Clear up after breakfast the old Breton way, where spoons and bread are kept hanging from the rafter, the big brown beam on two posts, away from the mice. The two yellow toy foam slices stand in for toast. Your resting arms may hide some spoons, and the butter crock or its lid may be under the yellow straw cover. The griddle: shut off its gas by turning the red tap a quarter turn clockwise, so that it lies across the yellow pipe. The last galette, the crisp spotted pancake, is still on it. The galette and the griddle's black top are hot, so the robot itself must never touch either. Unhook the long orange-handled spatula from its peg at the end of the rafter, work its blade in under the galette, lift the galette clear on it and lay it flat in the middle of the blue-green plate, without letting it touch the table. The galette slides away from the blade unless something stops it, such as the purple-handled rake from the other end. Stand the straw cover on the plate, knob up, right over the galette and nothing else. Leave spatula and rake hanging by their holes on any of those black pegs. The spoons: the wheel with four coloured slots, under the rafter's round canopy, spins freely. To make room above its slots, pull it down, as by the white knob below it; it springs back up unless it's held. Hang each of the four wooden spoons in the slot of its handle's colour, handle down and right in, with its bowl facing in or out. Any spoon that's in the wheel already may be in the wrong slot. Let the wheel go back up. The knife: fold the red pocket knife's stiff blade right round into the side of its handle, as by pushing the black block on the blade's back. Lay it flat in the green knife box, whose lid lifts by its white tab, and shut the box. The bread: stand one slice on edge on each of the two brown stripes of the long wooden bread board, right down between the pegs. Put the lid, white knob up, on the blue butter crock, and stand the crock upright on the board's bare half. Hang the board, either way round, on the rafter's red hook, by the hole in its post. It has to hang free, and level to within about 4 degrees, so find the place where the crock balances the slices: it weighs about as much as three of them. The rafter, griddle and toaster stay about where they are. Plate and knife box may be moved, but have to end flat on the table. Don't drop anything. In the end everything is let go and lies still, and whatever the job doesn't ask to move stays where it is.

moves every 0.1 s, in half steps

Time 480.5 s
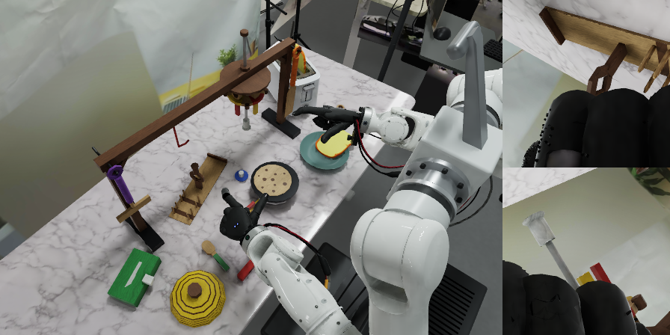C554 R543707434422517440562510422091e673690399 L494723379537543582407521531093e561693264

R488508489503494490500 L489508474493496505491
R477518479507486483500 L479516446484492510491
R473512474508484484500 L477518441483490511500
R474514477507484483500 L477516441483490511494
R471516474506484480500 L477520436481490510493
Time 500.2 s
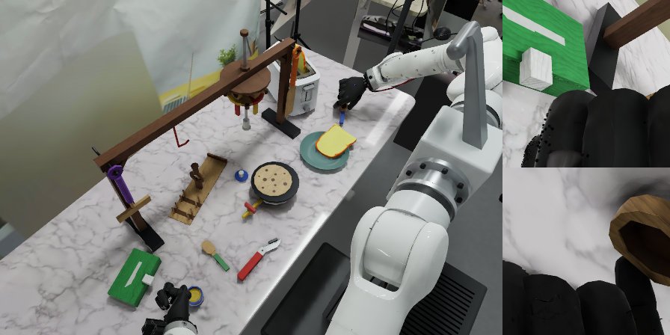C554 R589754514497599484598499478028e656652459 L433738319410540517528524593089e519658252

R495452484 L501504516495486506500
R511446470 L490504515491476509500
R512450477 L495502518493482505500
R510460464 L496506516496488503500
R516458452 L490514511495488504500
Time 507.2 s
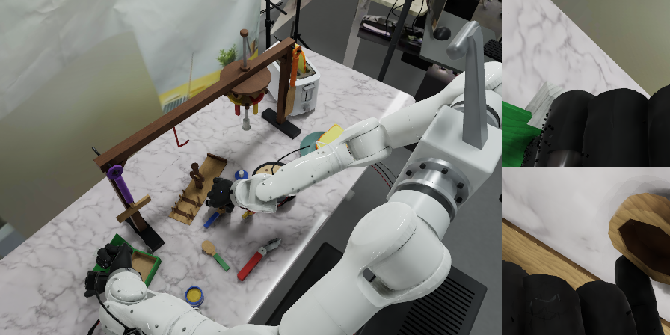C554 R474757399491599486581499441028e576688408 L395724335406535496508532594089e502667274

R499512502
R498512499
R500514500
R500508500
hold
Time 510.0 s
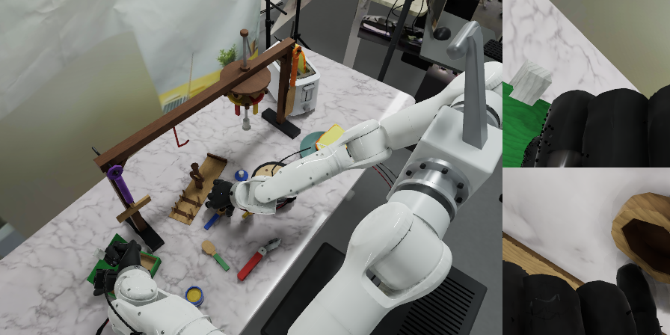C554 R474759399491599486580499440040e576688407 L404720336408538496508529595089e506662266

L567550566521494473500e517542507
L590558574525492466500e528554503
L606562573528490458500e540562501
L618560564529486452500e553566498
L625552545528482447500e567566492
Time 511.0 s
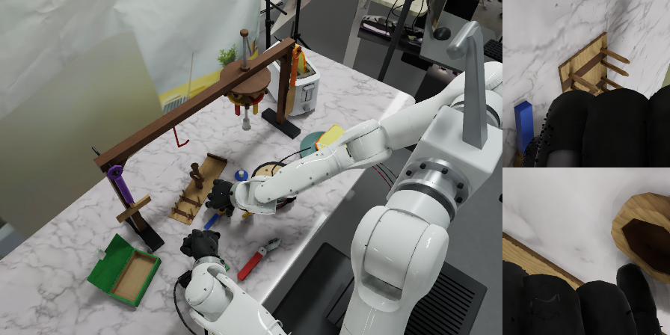C554 R474759399491599486580499440040e576688407 L460742350468595507482487598089e538687262

L586496434510480463500e601506476
L574492432507482470500e588498478
L557488439503484477500e573492482
L544492451500488482500e555490486
L525492470500494491500e533492493
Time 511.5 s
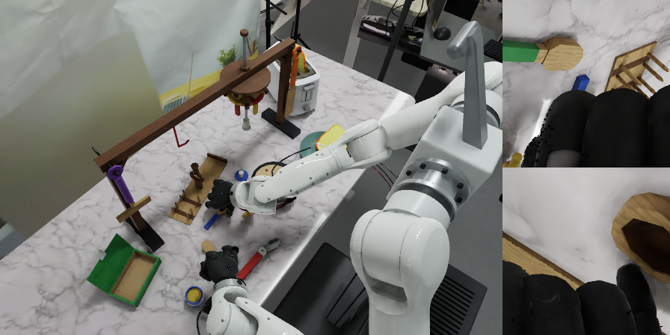C554 R474759399491599486580499440040e576688407 L476741336490599508467489594089e557686257

L509496487e513496498
hold
hold
hold
hold
R504470497 L528502494506494488478
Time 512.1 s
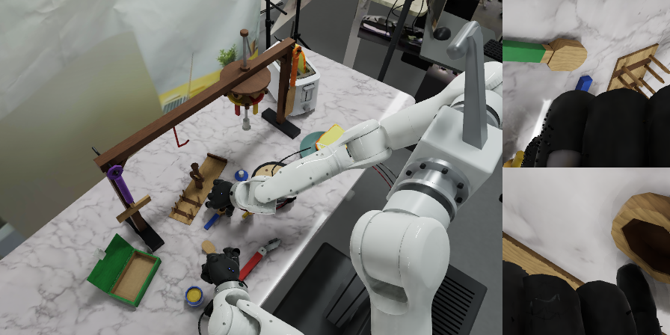C554 R475759399491599486580498440040e576688408 L477740335492599509465488593084e559685256

R506440497500498500500 L555506486512488477478
R497444496 L546508486509490482491
R510464485501486503505 L547506484510492480480e527476483
R530480477501476498505 L558504483513490475478e533468476
R526488480501480498500 L549510480506492480492
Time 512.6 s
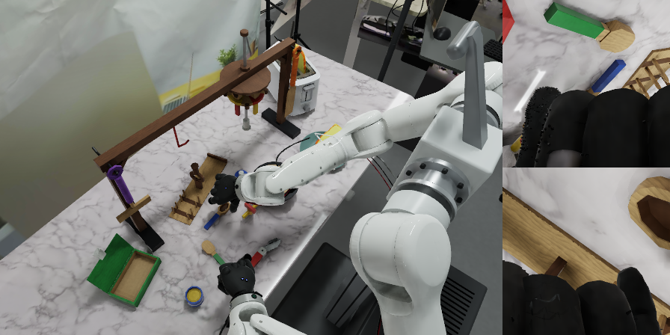C554 R478749397493599486586499449044e580688417 L491741331510597520455487588046e569682254

R526490473501480498507 L549504480507492483500
R534494473504476497507 L558500476509490478500
R535498476503476499500 L558504476508490480500e530458477
R539496468501472498507 L528502485503494490500e503462472
R547494466502466496506 L512504495
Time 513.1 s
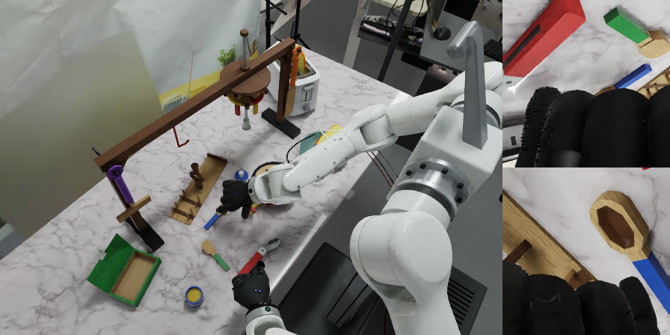C554 R486747391498599488595498469054e586689424 L501741327522594527447488584046e575675251

R552492462502462496509
R551492459504462497507
R550490461504464497509 Le486486488
R549490462504464497507 Le485484485
R548490464504462497509 L503504499
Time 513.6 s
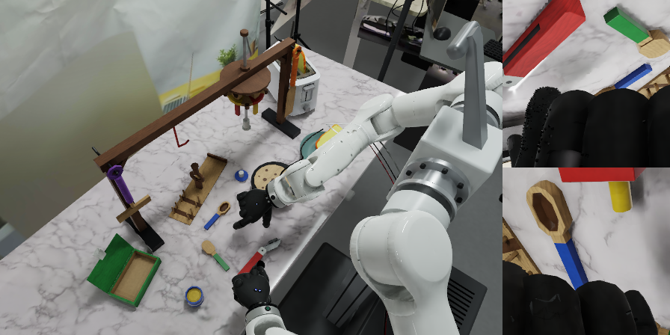C554 R499746382505599491600495502068e593689433 L501741327522594527447488584046e574673249

R549490462504462497507
R549490462503464499509e523498521
R549490462504464497507e522498518
R547492466502466496509
R540492471501472498507 Le490490493
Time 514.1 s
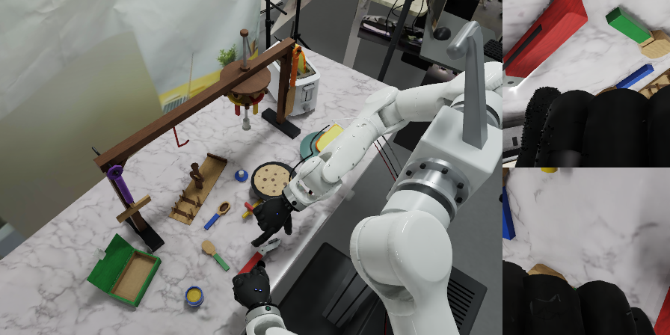C554 R511743373510599497594492533082e597687439 L501742328522594527447488584046e573673249

R531494480503478499500 Le489490490
R518498487501488498500
R514498491501490498506
R515498492501488498506
R514498490500488500500
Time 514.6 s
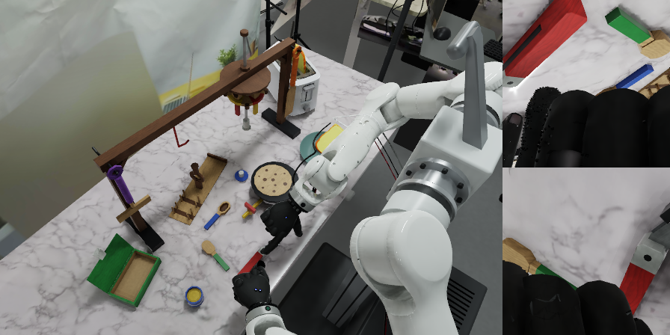C554 R516743369511599499589490544088e598685441 L501742327522594527447488584046e572672248

R514498491500490500500
R513498493503492499500
R513498493503492499500
R514498491500490500500
R508498493500494500500
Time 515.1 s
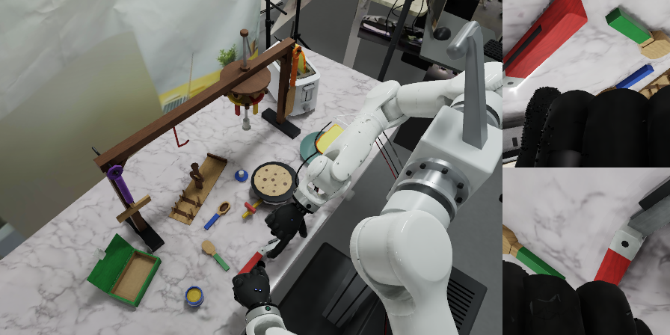C554 R519742367512599501585490551088e598685442 L501742327522594527447488584046e572672248

hold
hold
hold
hold
L483512516497488496500
L466524534495474493500
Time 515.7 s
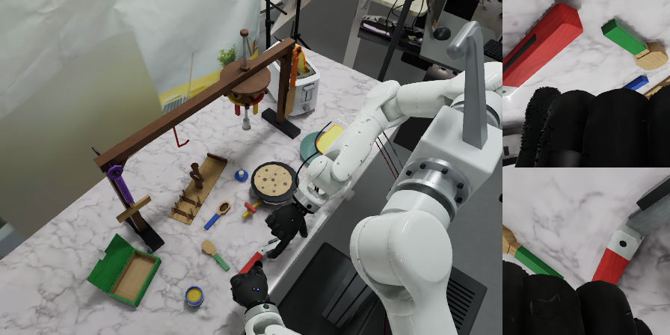C554 R519742367512599501585489551088e598684442 L499744329522594526442492581046e572674250

L459526548495470493500
L460524551497470494500
L463524549497474494500
L472524542498478495500
L481516528499486497500
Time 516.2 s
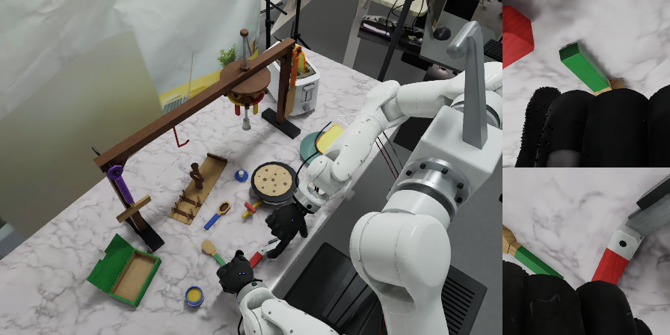C554 R519742367512599501585489551088e598684442 L490751338522594526424499565046e572687260

L494520520501494498500
L500522513
L503524511
L502518510500498500500
L500514509
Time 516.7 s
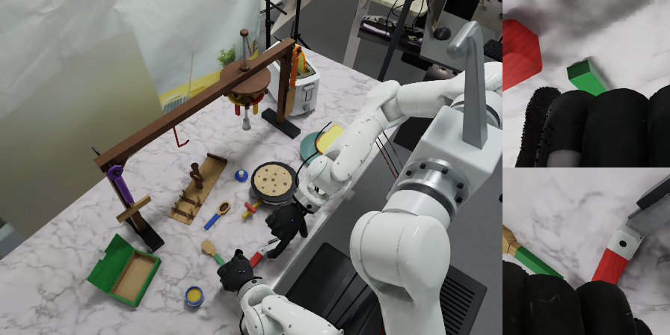C554 R519742367512599501585489551088e598684442 L490756341522594527423500564046e572689262

L501512507
L501512507
L501512507
L501510507
L500506504500500500460
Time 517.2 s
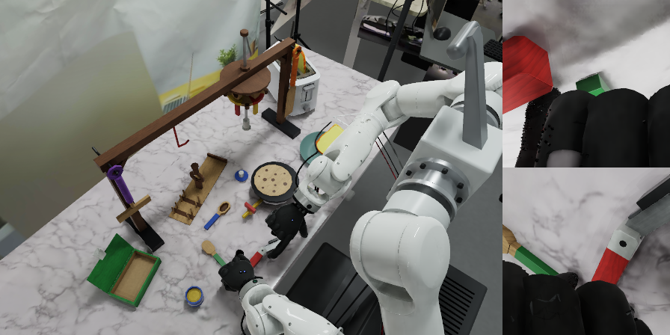C554 R519742367512599501585489551088e598684442 L491759342522594527423500564034e572690263

L501502503500500500460
L499500502500500500479
L500500500500500500485
L500500500500500500485
L500500500500500500486
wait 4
R498504530512498506500
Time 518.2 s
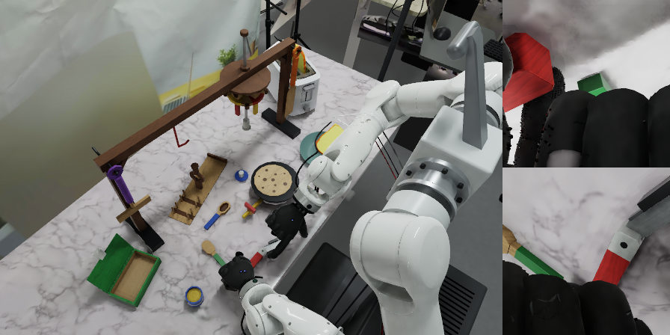C554 R519742368511599503585490552088e598684442 L491759342522594527423500564019e572690264

R495508561524496515500
R500508552520498510500
R501506546520496510500
R496504559526496516500
R499508549519498512500
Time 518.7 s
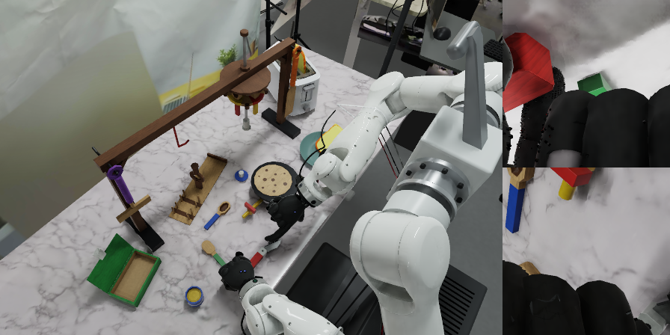C554 R518744382498597523585489552089e601681447 L491759342522594527423500564019e572690264

R502518535512498506500
R499528536514498507500
R504546527511500506500
R508556511
R526540489
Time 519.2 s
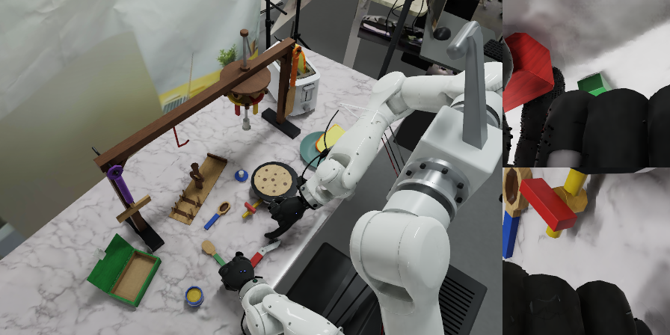C554 R519752388493595530585490552089e603682447 L491759342522594527423500564019e572690264

R538518479e522520489
R539506464e521522486
R539506455
R527504449
R520504445
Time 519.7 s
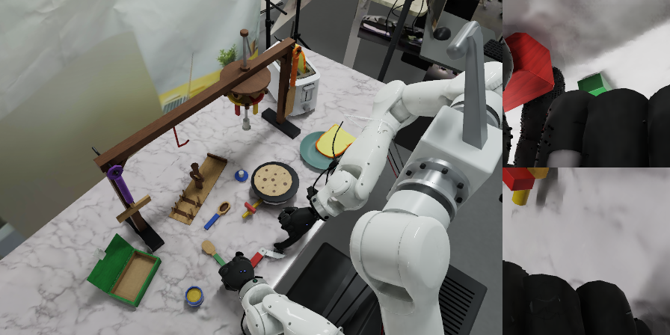C554 R526753379493595531585490551089e605687443 L491759342522594527423500564019e572691264

R508502446
R500504448
R487504451
R478504455
R468504463
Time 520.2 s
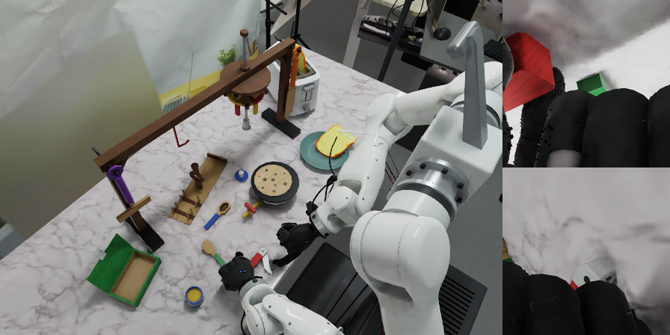C554 R523753366493595530585490552089e599691435 L491759342522594527423500564019e572691264

R464504474
R474504489
R478504495
R475502496
R472500497
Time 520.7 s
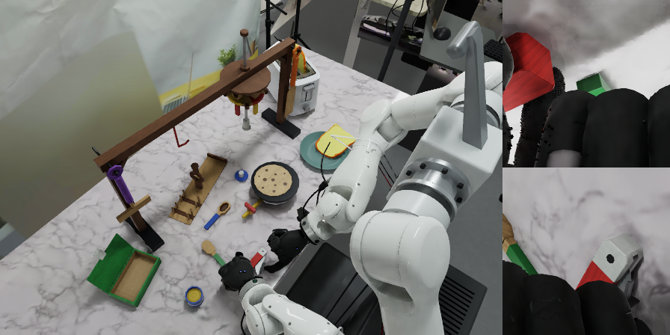C554 R517753362493595530585490552089e594692430 L491759342522594527423500564019e572691264

R481500501
R484502505e502504492
R482502504e499504493
R484502505
R485502503
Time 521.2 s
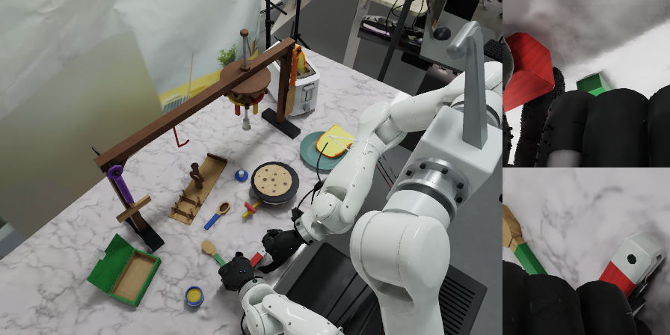C554 R513753362493595530585490552089e593692428 L491759342522594527423500564019e572691264

R484500505
R483500507
R486498509
R491498509
R491498509
R491498509
R493498510
R493498510
R493498510
R493498510
R506488505
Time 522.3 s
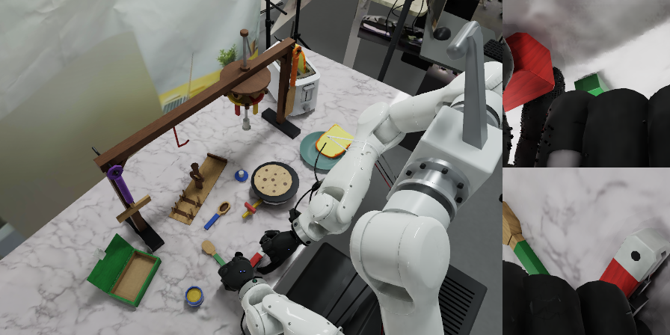C554 R512753362494595530585489552089e592692427 L491759342522594527423500563019e572690264

R521480499
R521448495 L499480497
R516424490 L496456498
R505442491 L495452502
R500478496 L495466502
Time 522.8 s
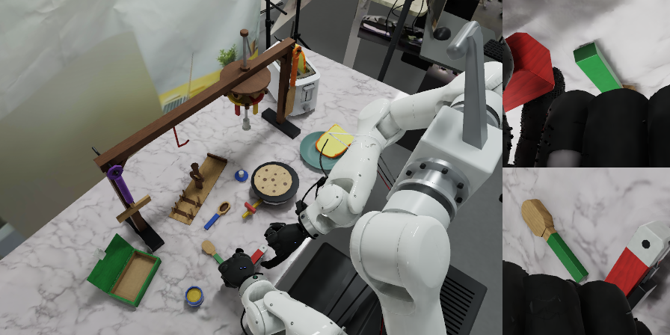C554 R515742361493595530585490551089e592691430 L491753342523594526423501564019e573689263

R504502500 L496478498
R503502499 L496480500
R504502497 L496482500
R504502497 L496480500
R502500496 L496482500
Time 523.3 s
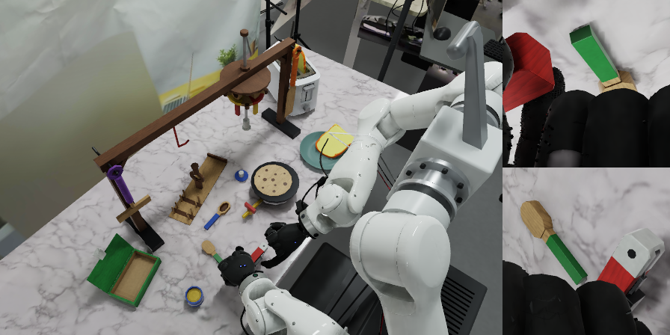C554 R515742362493595530585490551089e592691430 L491750342523594526423501564019e574688262

R502500496 L496488500
R504502497 L496492500
R504502497 L496496500
R504502497 L496496500
R504502497 L497496501
R504502497 L497496501
L496496500
L496496500
L496496500
L496496500
L496496500
L497496501
L497496501
hold
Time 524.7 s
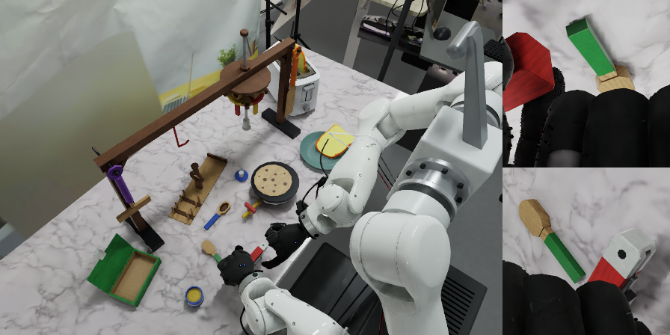C554 R515742361493595530585490552089e593690430 L491748342522594526423500564019e573688262

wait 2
R493488526499502506495 L472490492505492498490
R488478553495504513495 L444482482509486496490
R481468567495506518500 L430480475509484496490
R486476540497504510500 L455488483505490498490
R487476538497504510495 L454488485505490498490
